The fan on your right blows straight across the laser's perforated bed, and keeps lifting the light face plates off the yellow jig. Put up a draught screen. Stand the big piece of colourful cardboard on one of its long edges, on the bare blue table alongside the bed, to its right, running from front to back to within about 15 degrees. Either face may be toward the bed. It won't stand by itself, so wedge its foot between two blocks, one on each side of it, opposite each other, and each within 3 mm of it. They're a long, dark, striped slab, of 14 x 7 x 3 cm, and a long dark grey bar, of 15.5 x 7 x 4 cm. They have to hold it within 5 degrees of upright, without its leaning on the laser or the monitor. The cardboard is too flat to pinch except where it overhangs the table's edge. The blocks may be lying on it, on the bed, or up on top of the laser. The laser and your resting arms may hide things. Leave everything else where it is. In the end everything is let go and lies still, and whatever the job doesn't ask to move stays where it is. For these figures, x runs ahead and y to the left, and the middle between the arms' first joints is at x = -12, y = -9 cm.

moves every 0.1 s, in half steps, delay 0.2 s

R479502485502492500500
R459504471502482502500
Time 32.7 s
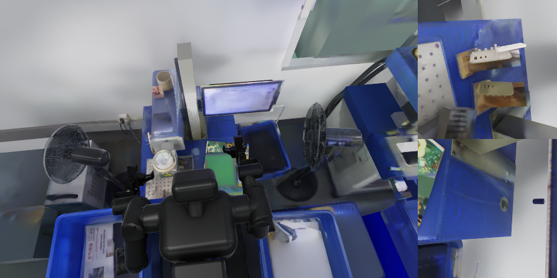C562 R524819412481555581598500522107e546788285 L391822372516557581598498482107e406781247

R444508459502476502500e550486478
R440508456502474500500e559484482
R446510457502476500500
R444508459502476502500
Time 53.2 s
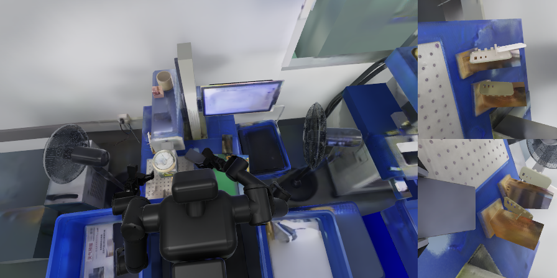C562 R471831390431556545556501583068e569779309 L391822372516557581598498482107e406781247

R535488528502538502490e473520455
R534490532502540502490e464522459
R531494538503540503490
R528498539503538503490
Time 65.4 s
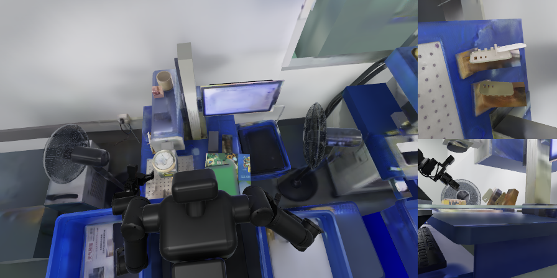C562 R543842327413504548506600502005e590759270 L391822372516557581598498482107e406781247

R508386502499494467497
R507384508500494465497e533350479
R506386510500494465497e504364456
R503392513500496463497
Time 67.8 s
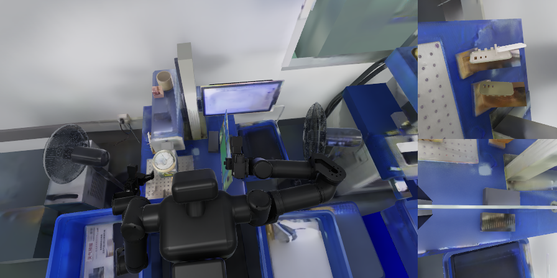C562 R515770361489588546599511503005e605718318 L391822372516557581598498482107e406781247

R480502506501500496497e476490542
R484502507501504494497e473468547
R484500507501502494497
R488500508501500494497
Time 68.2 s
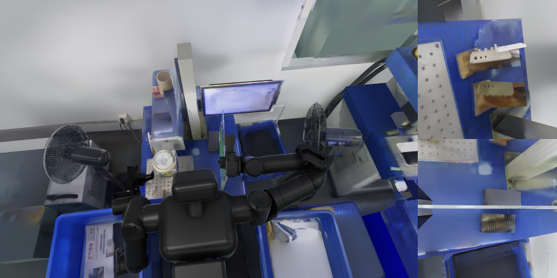C562 R508771362494589545600506501005e598720333 L391822372516557581598498482107e406781247

R488500508501502494497
R488500508499502494497e467458538
R488500508501502494497
R494498507
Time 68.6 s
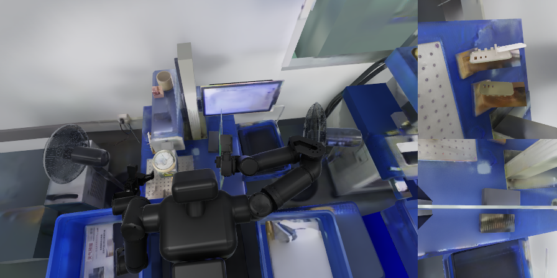C562 R506771363498589545600502500005e592714341 L391822372516557581598498482107e406781247

hold
hold
hold
R496516507
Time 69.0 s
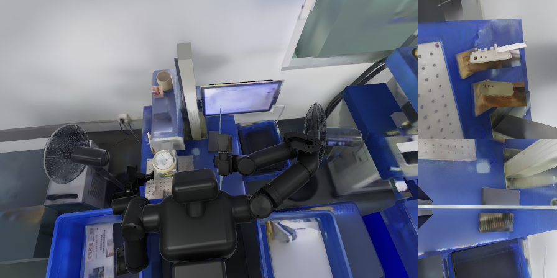C562 R504771364500589545600500500005e589711345 L391822372516557581598498482107e406781247

R493534513498502498497
R491546512e472494526
R492542510e472484526
R495530511499502496497
R492522508
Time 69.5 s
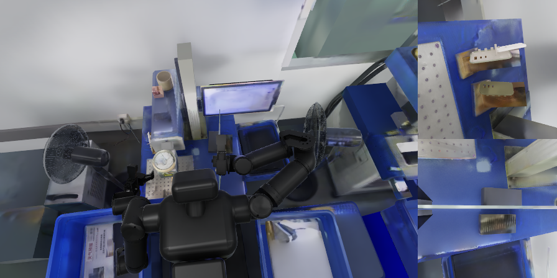C562 R503778366501590544600500498005e586711348 L391822372516557581598498482107e406781247

R487518505
R489516502500500498497e466474523
R492510500e467462521
R493504503501498496497
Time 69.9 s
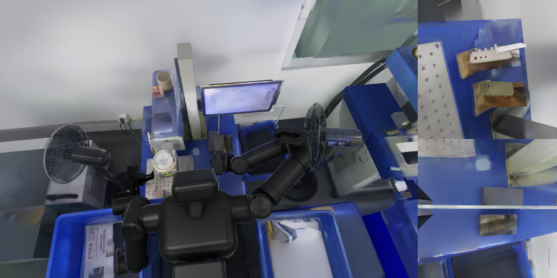C562 R501782368503590544600498497005e581710352 L391822372516557581598498482107e406781247

R489506502
R487510501501500496497e463476520
R487508501e461468520
R493502503
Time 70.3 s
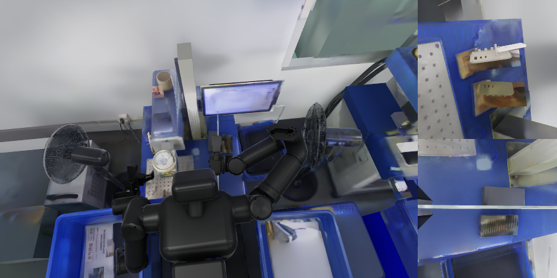C562 R500783368504590544600497498005e576706355 L391822372516557581598498482107e406781247

hold
hold
hold
hold
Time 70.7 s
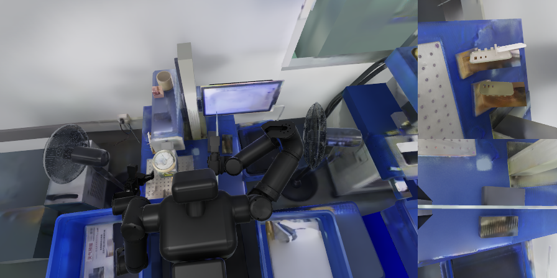C562 R498784368505589544600495497005e571702358 L391822372516557581598498482107e406781247

R500500500500500500540
R500500500500500500540
R500500498500500500532
R500500498500500500513
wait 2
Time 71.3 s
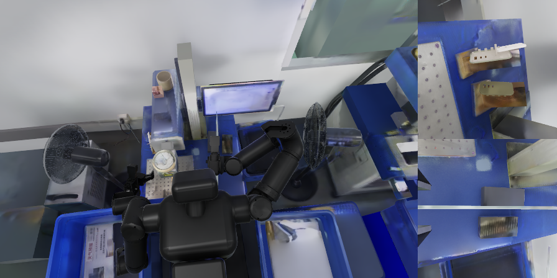C562 R498784368505589545600496497042e571702358 L391822372516557581598498482107e406781247

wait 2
R499476506
R499450512
R493422521e514434472
R492410525e513424468
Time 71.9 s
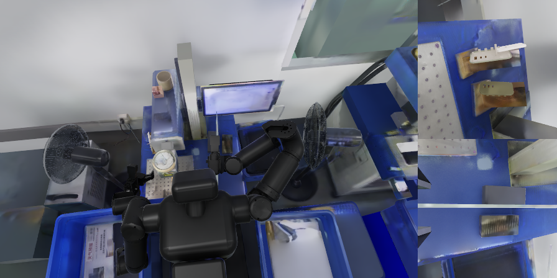C562 R498782368506590543600495497043e572700357 L391822372516557581598498482107e406781247

R517424534505496503500
R545450537507494504500
R548472525
R551490521503498503500e556498443
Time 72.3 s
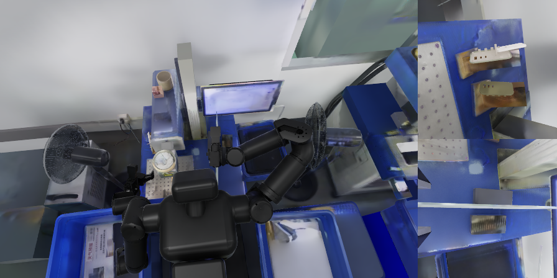C562 R500768373504589545600496500043e578690349 L391822372516557581598498482107e406781247

R560502524505496505500e565510430
R572504526505498503500
R570514526505496503500
R565522529505494503500
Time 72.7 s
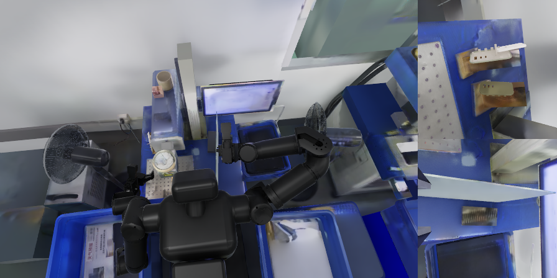C562 R511766377501588548600498503043e592692336 L391822372516557581598498482107e406781247

R563528528503496503500
R550538532507494504500
R542550532509492504500
R539558527505492503500
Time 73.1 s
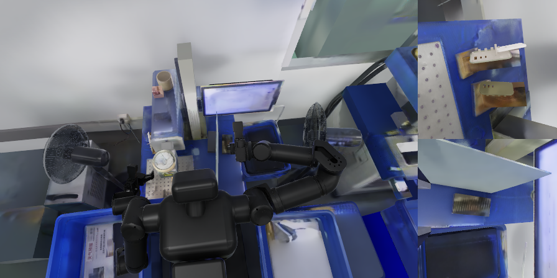C562 R524771383496585552600499508043e602702323 L391822372516557581598498482107e406781247

R531564525505492503500
R523568528508492502500
R518572522506492501500
R517572524506492501500
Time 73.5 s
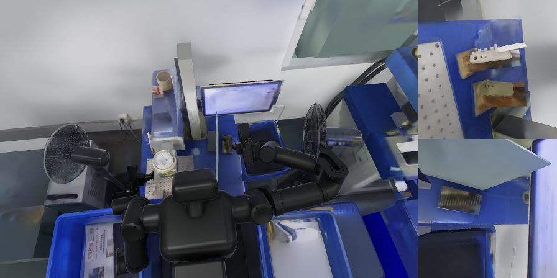C562 R529779390491581557599501515043e606710317 L391822372516557581598498482107e406781247

R517572524508492502500
R518572522508492502500
R518574522506492501500
R517574524506492499500
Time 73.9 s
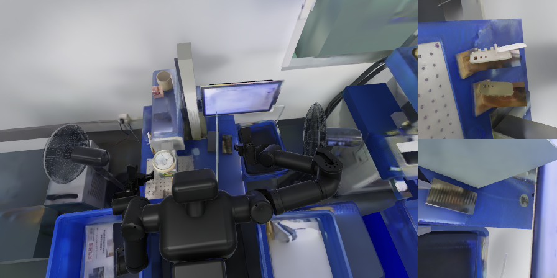C562 R532794397484576563597501522043e605712320 L391822372516557581598498482107e406781247

R517572524508492500500
R516574522506492501500
R516578522506492501500
R516574522506492499500
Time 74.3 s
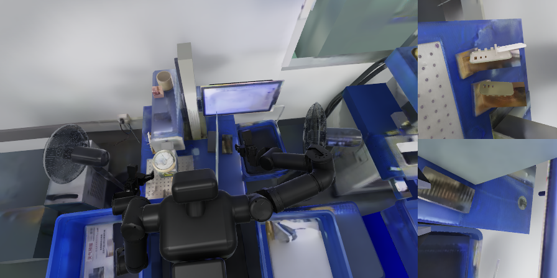C562 R535807403479571567596501528043e601714328 L391822372516557581598498482107e406781247

R512576521504492499500
R507574524506492501500
R505574526506492501500
R503572521502494498500
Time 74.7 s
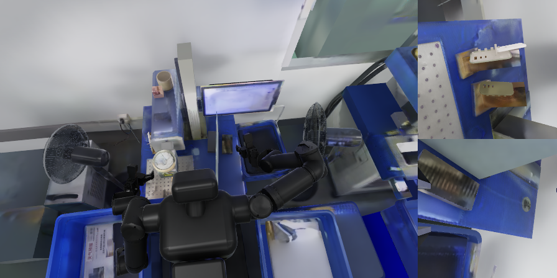C562 R537821408474567569594501534043e595719337 L391822372516557581598498482107e406781247

R498562518502496498500
R497548516
R497540512500498500500
R498532510
